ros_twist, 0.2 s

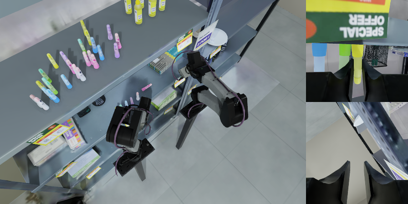R 154 -406 132, 42 -71 -57, 81 1 59, 24. L 243 149 35, 71 26 -66, -39 92 -6, 14. Camera -228 296 967, 37 -31 -87, -64 -77 0

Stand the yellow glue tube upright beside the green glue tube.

right_twist: {linear: {x: 0.000, y: 0.000, z: 0.000}, angular: {x: 0.00, y: 0.00, z: 0.00}}
right_gripper: {position: 0.024}
left_twist: {linear: {x: 0.000, y: -0.002, z: 0.002}, angular: {x: -0.02, y: -0.01, z: 0.00}}
left_gripper: {position: 0.000}
